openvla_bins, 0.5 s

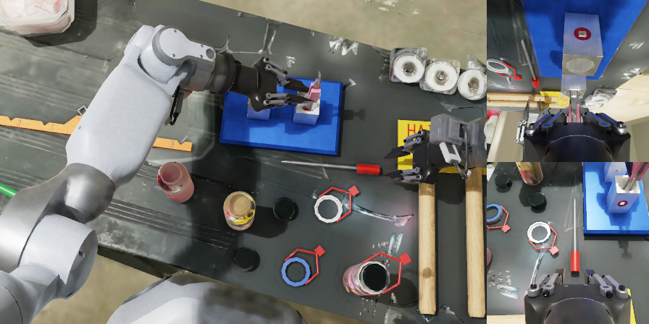R 268 8 1097, -43 16 89, 10 -97 23, 32. L 118 -118 1068, 85 14 51, 1 -97 26, 17. Camera 1134, 0 -22 -98

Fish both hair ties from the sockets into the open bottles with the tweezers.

128 128 128 128 128 128 90 129 118 85 129 129 128 0
